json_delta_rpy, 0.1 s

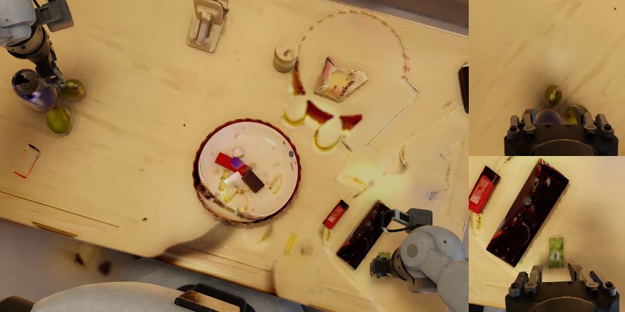R 235 -316 14, -12 -3 -99, 24 -97 0, 41. L 402 447 142, 0 0 -100, -78 -63 0, 59. Camera 158 -9 1266, 17 6 -98, 32 -95 0

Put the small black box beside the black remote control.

{"right": {"position": {"x": 0.8, "y": 0.4, "z": 1.6}, "grip": 0.47}, "left": {"grip": 0.67}}
